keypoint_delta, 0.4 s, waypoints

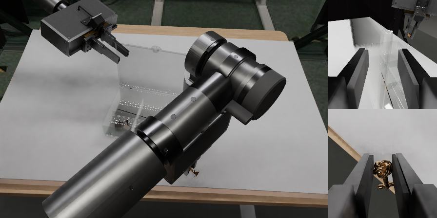R 60 536 310, 2 100 8, 70 -7 72, 13. L -88 443 533, 78 25 -57, -58 -8 -81, 23. Camera 585, 2 76 65, 100 -2 0

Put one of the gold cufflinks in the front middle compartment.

R466485546504498537510497511 L499499498503500504498499496
